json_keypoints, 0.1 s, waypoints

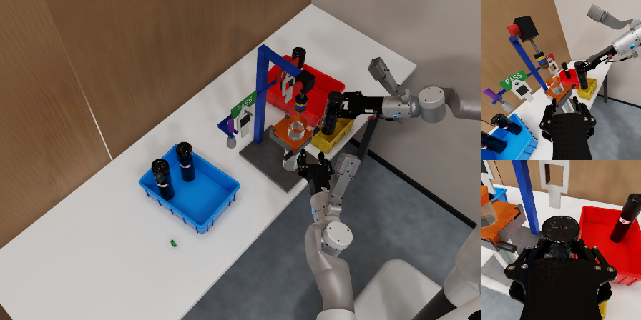R 541 -190 183, 86 30 -42, 33 -94 0, 42. L 476 6 206, 72 -67 -16, -69 -66 -30, 44. Camera 168 610 1183, 37 -40 -84, -73 -68 0
{"right": {"points": [438.5, -225.9, 232.9, 530.9, -160.1, 182.7, 551.8, -219.0, 182.8]}, "left": {"points": [389.3, 87.2, 225.6, 453.8, -15.1, 196.8, 497.8, 27.4, 216.1]}}

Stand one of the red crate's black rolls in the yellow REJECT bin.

{"right": {"points": [433.9, -217.1, 208.7, 535.1, -176.3, 157.8, 540.8, -195.5, 157.8]}, "left": {"points": [383.9, 82.0, 230.3, 447.1, -21.8, 203.8, 492.8, 23.2, 217.1]}}
